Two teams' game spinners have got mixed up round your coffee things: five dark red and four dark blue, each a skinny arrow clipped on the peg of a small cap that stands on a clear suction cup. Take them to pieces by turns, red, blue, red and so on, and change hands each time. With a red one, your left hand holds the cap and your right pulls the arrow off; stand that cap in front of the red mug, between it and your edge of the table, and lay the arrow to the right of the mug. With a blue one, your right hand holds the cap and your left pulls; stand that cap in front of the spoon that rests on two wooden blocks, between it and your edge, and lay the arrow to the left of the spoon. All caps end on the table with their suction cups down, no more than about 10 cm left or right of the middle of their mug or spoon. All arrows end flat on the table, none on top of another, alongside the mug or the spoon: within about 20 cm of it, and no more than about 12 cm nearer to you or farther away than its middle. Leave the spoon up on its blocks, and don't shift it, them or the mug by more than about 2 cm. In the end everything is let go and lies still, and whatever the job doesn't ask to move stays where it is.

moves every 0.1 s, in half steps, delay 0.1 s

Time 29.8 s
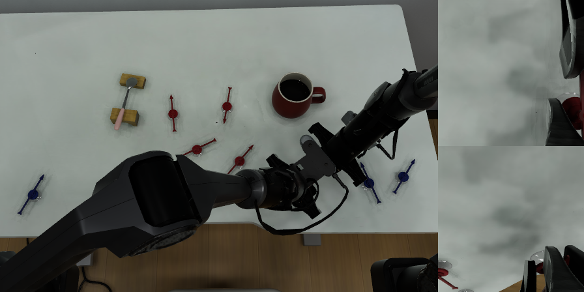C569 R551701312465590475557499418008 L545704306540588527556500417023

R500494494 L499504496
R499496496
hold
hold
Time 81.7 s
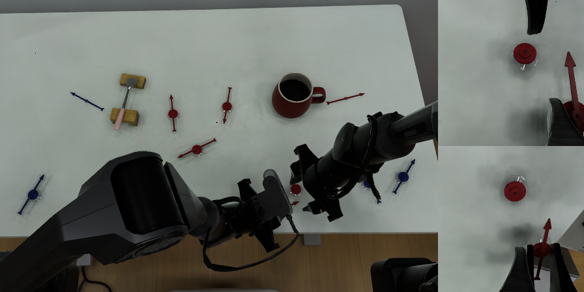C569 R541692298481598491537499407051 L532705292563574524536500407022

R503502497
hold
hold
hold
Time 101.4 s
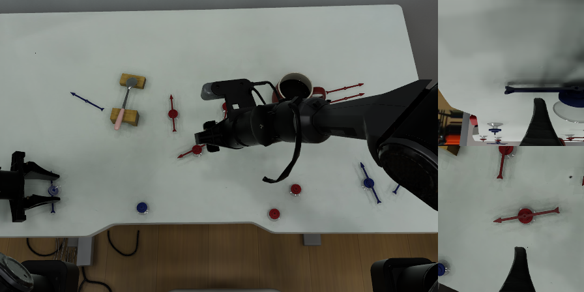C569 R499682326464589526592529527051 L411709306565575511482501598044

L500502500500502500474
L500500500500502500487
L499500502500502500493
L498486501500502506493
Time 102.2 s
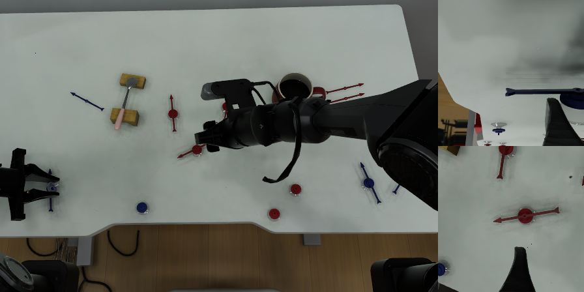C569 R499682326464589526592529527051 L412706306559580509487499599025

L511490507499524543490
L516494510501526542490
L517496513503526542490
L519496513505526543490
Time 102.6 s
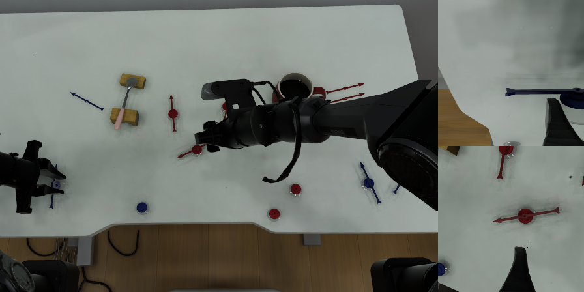C569 R499682326464589526592529527051 L415705307540592500502499600025

L521496516508526541490
L522496518512526540490
L523498521516528540490
L523496521519528538490
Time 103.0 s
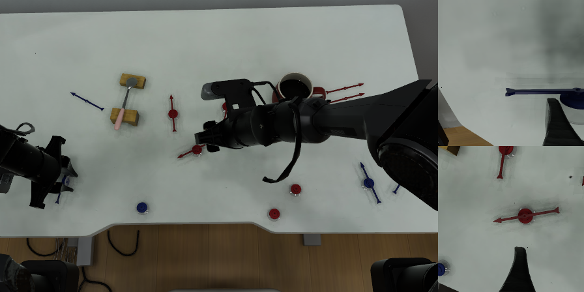C569 R499682326464589526592529527051 L421705309519598498520498598025

L525496523521528537490
R494500500501494498500 L526494526524526535490
R489502501502488499500 L528494528526528534490
R485502500502484499500 L528492528529528532490
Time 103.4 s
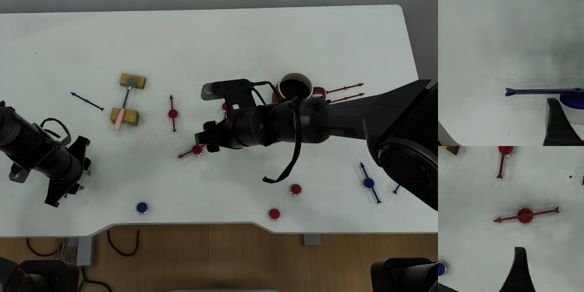C569 R499682326464589526592529528051 L427706311500600506540494592025

R482502499505480497500 L526492526527526532490
R480502499503480497500 L527494524527526530490
R478502498503480497500 L525498521525526529490
R478502496502478499500 L526498519527528530490
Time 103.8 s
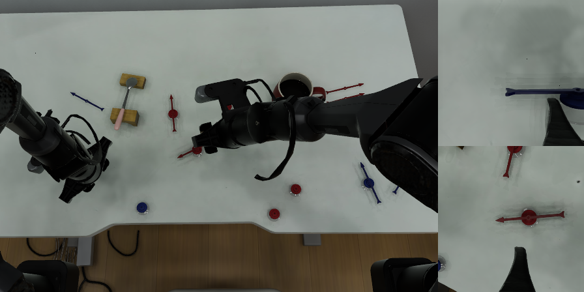C569 R497683326463589525589527536051 L433705314486597522557490582025

R480502497505478497500 L526496519527528530490
R480500497505478497500 L525494521527526530490
R478500498502480499500 L525494521530526529490
R478500498502478499500 L527494522530526529490
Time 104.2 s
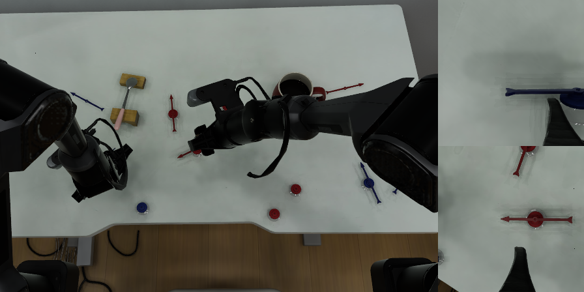C569 R495684326462589523585525546051 L438705316476589538572490569025

R478500496504476499500 L528492526532528529490
R478500496504478499500 L530490527534526528490
R478500496504480499500 L532490529535524526490
R482500497502486501500 L524490527527516515490
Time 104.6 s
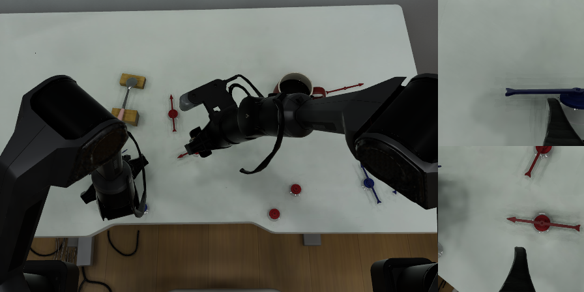C569 R492685326460589521579522557051 L443705318470577557585495552025

R485500496500486500500 L522490525526514513490
R485498496500486500500 L519492522526512513490
R484498498500488500500 L522494520526512513490
R486496498502490501500 L518492519520508509490
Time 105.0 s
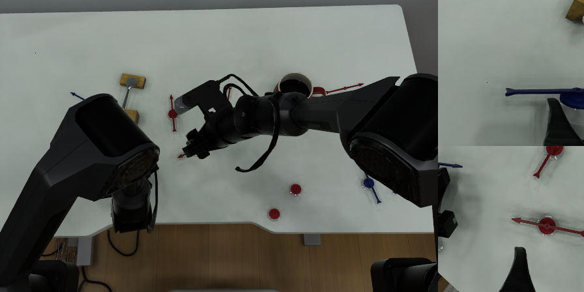C569 R490685326459589520576522561051 L446706320470568566590497544025

R486498496502488501500 L516494519522508510490
R486498496502486501500 L514496518524510511490
R484498498502486501500 L516498517527512513490
R486496498500490500500 L514496516522508510490
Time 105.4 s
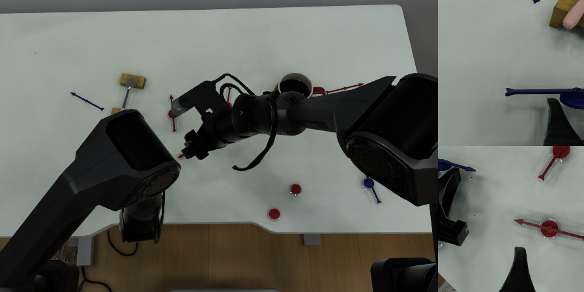C569 R489686326458589519573520565051 L448706321470560574593500537025

R488496497500492500500 L511492513515504504490
R491496496 L507490512511500499490
R493496496 L506492510509498498490
R493496496 L504492509507498498490
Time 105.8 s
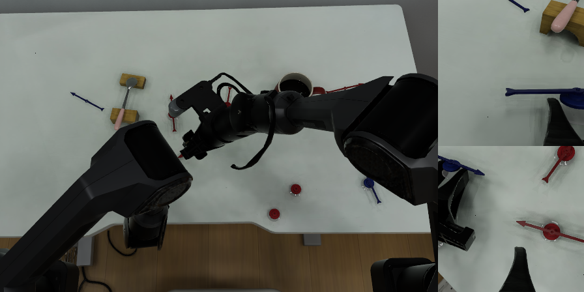C569 R488686326458589518571520567051 L450706322471554579594501534025

R495496497 L504492509507498498490
R495496497 L502494507
R496498499 L503496505
hold
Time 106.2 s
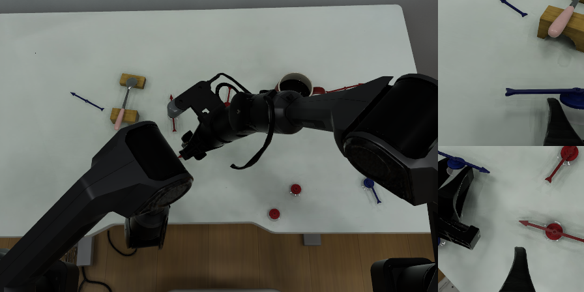C569 R488685326458589517570520568051 L450706323470553580594500535025

hold
hold
hold
R498500501502496501500 L504510501503502503490
R493502502502492501500 L506520502507506506490
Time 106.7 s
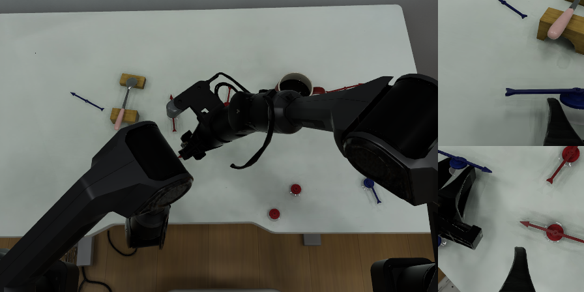C569 R487685326458589517570520569051 L450706323470552580594499535025

R489504503504486501500 L506524502507504506490
R485504502504484501500 L504520501
R485504500504484499500 L502510501502500501519
R485504500504484499500 L500504500500500500519
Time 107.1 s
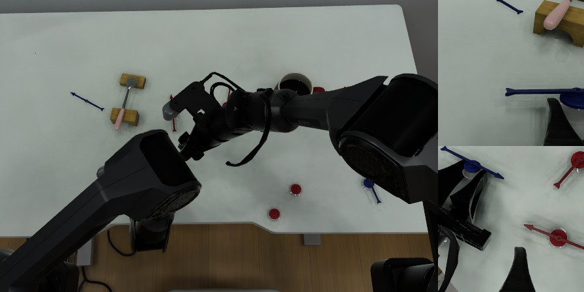C569 R485686326456588516564519574052 L451709323471549582594501533028

R485504500504484499500 L500502500500500500512
R485504500504480499500
R484504498504480499500 L503496490
R484504498506480500500 L505490483
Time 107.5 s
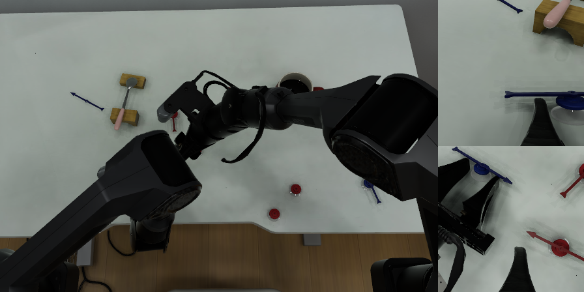C569 R482687326455588514557517581052 L451709323471548582594500533043

R484504498506480502500 L508484471
R484504498506480502500 L508480463
R484504500504482501500 L503466464492502500500
R484504500504482501500 L499456471486504496500
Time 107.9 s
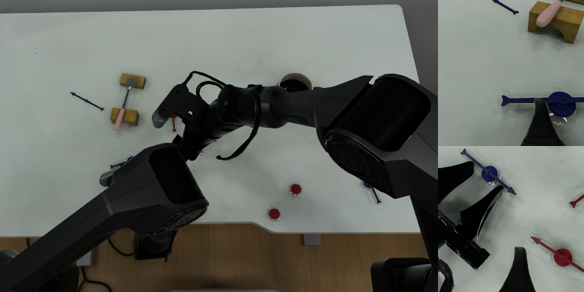C569 R480687326453588512548514586052 L453707320471547583595500532043

R484504500504482501500 L491460479474502489500
R484504498504482501500 L490470485465500484500
R484504498504482501500 L484480490458498479509
R484504498504482501500 L479486492457498476508
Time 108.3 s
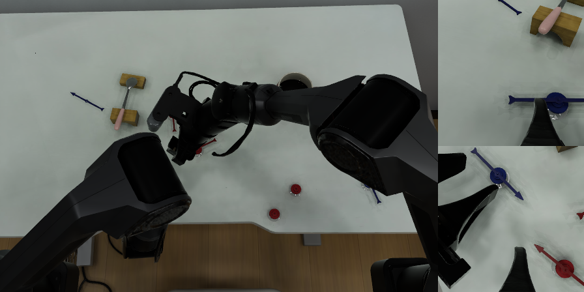C569 R478688326452587509539513591052 L452700317475559577594497534045

R484504498504482501500 L473486493459496475500
R484504498504482501500 L471486492459496475500
R484504498505482503500 L469484494462496473500
R484504498505480503500 L464482495462496471500
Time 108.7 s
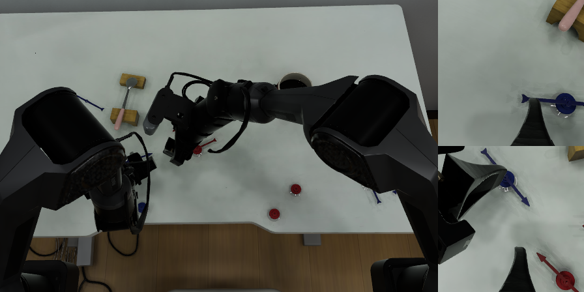C569 R475689326451587506530511595052 L448697318481576562591490541051

R482504497505480503500 L458476495462502471500
R482502499503482503500 L453472496460506471500
R482502499503482503500 L446468494461518475500
R484502498503482503500 L444464493463528482500
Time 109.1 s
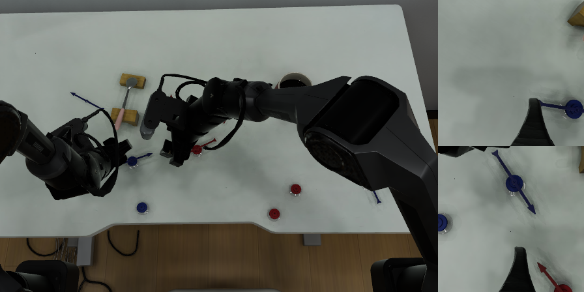C569 R472690326449586503520508598052 L439692319493589545586482548051

R484504498503482503500 L447464498467538491500
R484504498503482503500 L450462503471544499500
R484504498503482503500 L452464502474548505500
R486502498503482503500 L454466500475550508500
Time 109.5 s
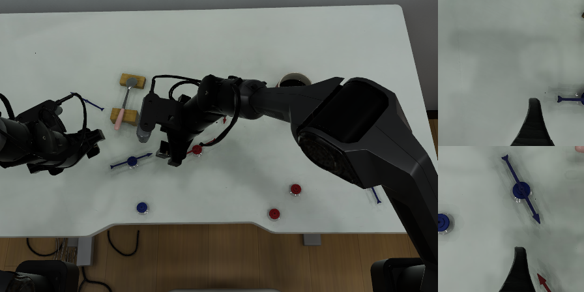C569 R469691326447585499509507599052 L430686320506596527592485535051

R486502498503482503500 L459470499479550511500
R486504498503480503500 L459472497479548515500
R486504498503480503500 L462474496480546520500
R486504498503480503500 L462474496480544522500
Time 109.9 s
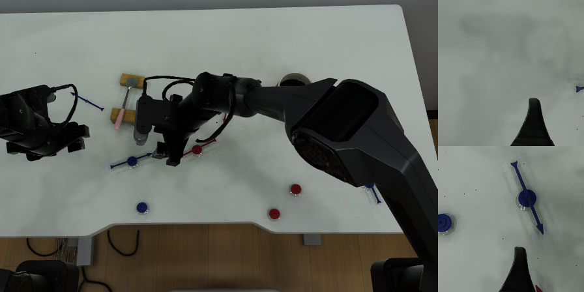C569 R466692326446584495498505600052 L424683321505599515599493513051

R486504498503480503500 L472482495485532517500
R485504500503482503500 L481488493491518510500
R488504499503482503500 L489494493495508505500
R488504499503482503500 L493494494497506503500
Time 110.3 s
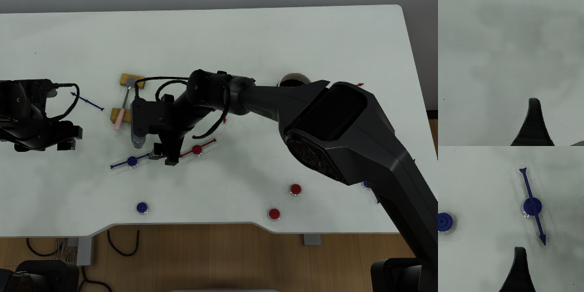C569 R464693325445583491488503599052 L422681321501600510600499502051

R488504499503480503500 L495494497498506501500
R488504499503480503500 L495494497498506501500
R488506499503480503500 L495494497
R488506497503480505500 L494496498
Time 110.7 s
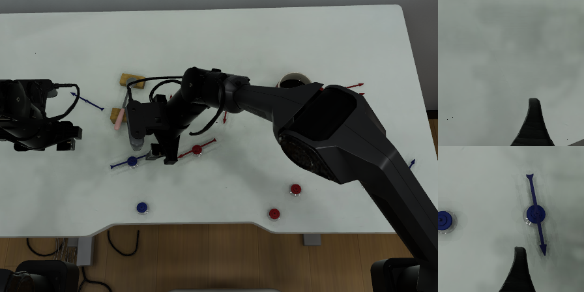C569 R461694325445583487479501598052 L421681321501600509600499500051

R490508497501482504500 L496496501
R490508497501482504500
R488508497501488502500
R488510497501492502500
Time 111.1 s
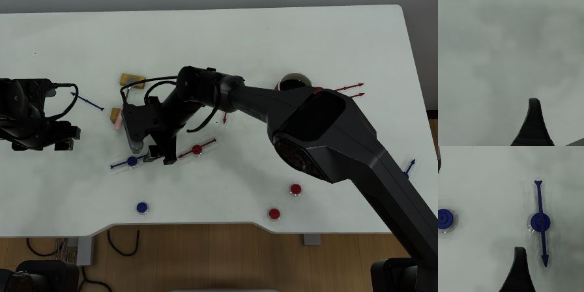C569 R459695325445581482469500595052 L421680321501600509600499499051

R490510497
R490510497
R489510495
R489508495
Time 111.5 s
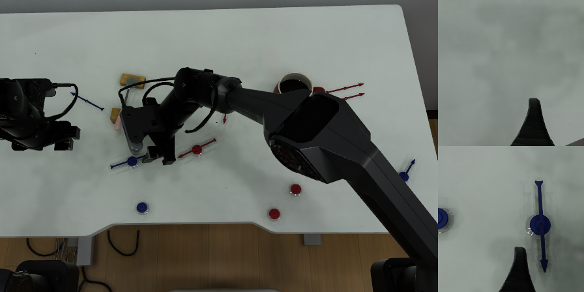C569 R458698325445581482468499595052 L421680321501600509600499499051

R493504496
R497500497
hold
hold
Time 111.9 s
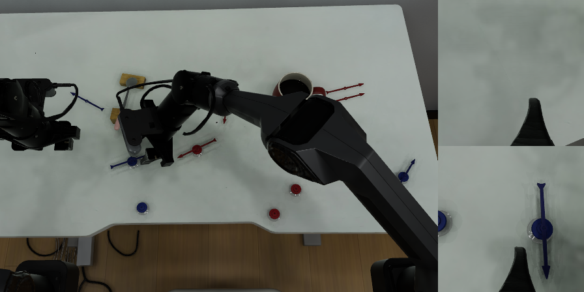C569 R457699324445581482467498594052 L421680321501600509600499499051

hold
R488516497498500499490
R476534496498500499490
R471548492498502499495
R471552486
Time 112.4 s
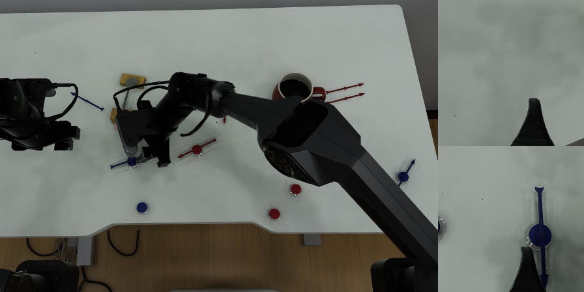C569 R454702324444581482467498594042 L421680321501600509600499499051

R474542487
R477532492
R484522498
R488516499
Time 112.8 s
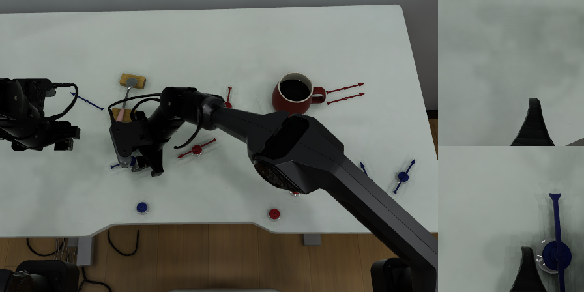C569 R450709322445581481467499594042 L421680321501600509600499499051

R494508498
R498504499
hold
hold
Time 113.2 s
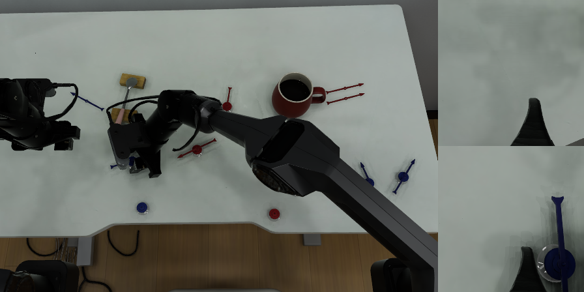C569 R449710322445581482467499594042 L421680321501600509600499499051

L501504496496484501500
L502508492490470499500
R500502500500500500469 L503510488486458498500
R500500500500500500469 L504516486482456497500
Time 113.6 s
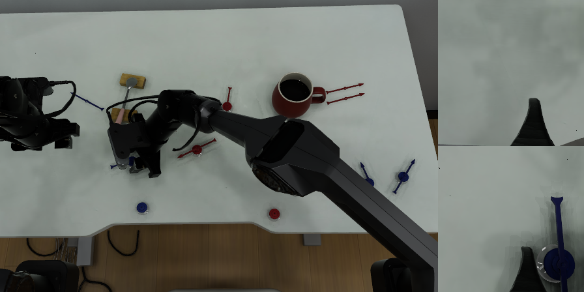C569 R449710322445581482467499594036 L420680321500600507600499508051

R500500500500500500483 L505518483480454497500
R500500500500500500490 L507518483481454495500
R500478500500502500490 L507518483481452493500
R499456498500504500490 L507518483482450491500
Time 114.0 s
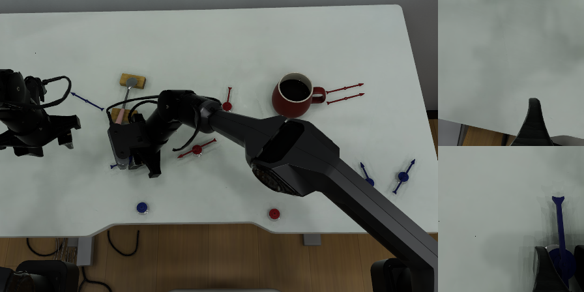C569 R449710322445581481467499594023 L420682320500600499595500531051

R491450496499518502490 L507518483480450491500
R481450495501532502490 L507518483480450491500
R466466489501544502490 L507518483482450489500
R456478486501548504490 L508518484483450487500
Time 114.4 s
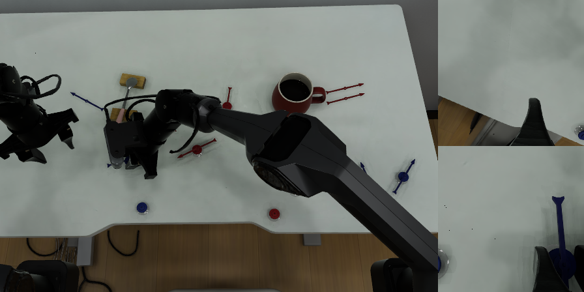C569 R449704320444582486476500597023 L420683318506599491584500554051

R451486481501550504490 L508518486485450488500
R449490480499550504490 L510518486485450486500
R449490482501550504490 L509518488485450486500
R452488485501546502490 L509518488485452486500
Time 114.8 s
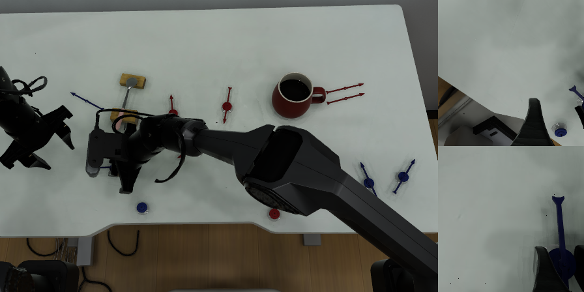C569 R441704316443582500502501600023 L421685317515598487567499574051

R467488493503532503490 L509514490489464489500
R469490498503528505490 L508514492490466489500
R471494499503526505490 L508514492491466487500
R475494502503524505490 L509514490491468487500
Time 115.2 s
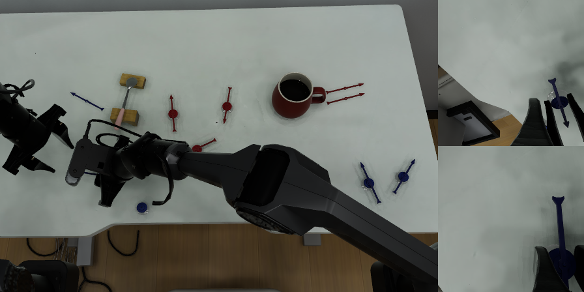C569 R436704312445583511520501598023 L421686317523596487551499586051

R479496503503520505490 L511520489492478492500
R480496499503514505490 L512524487491486494500
R480498499503512505490 L510526486493490496500
R481498501503510505490 L507528487495490497500
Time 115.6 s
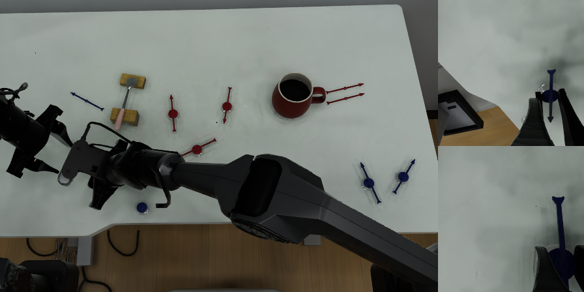C569 R433704312447583518531500595023 L421688317528595488542499591051

R484498500503510505490 L507528487497492497500
R486498498501508502490 L508526486495492497500
R490498499501506502490 L508520486494496498500
R492496500 L508516486494496498500
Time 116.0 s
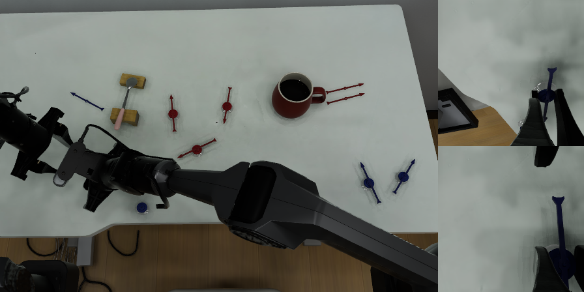C569 R431705312447582521537500593023 L422691317530595488539499592051

R495496503 L506512487
R495496503 L506512487
R496496501 L507512487
R496494501 L507512487
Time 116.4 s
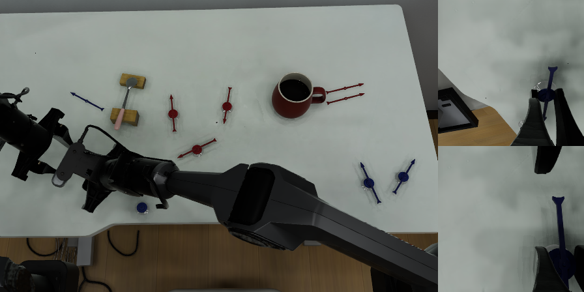C569 R431705312447582522538500593023 L422691316530595488539500592051

R498496501 L505508489
R496496501 L504504493
R496496501 L503502497
R496496501
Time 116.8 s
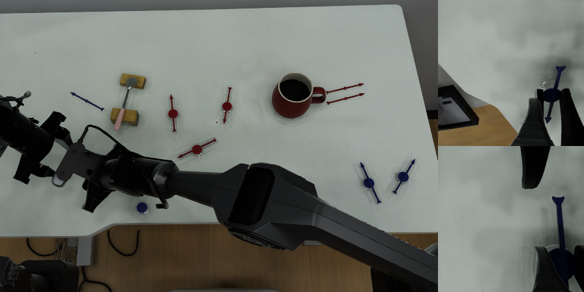C569 R431705312447582522538499593023 L422692315530594487538501593051

R498496499
hold
hold
hold
hold
